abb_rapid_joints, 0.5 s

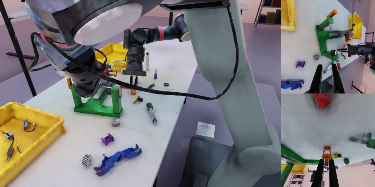R joints -35 -35 30 -96 -62 75 23, 274 -78 48, -11 49 -87, -98 -22 0, 9. L joints -15 99 -27 -128 100 24 59, 286 217 206, 26 -56 -79, 1 -81 58, 20. Camera -87 676 538, 33 -77 -54, -92 -39 -1
T_ROB_R: MoveAbsJ [-34.7,-35.3,30.1,-95.7,-62.3,74.8,22.5], vmax, fine, tool0;
T_ROB_R: g_MoveTo 8.7;
T_ROB_L: MoveAbsJ [-15.3,99.5,-27.0,-128.4,99.8,23.8,58.9], vmax, fine, tool0;
T_ROB_L: g_MoveTo 19.7;

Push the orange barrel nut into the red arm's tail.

T_ROB_R: MoveAbsJ [-35.1,-37.5,28.5,-102.1,-63.6,78.6,27.2], vmax, fine, tool0;
T_ROB_R: g_MoveTo 0.0;
T_ROB_L: g_MoveTo 20.2;
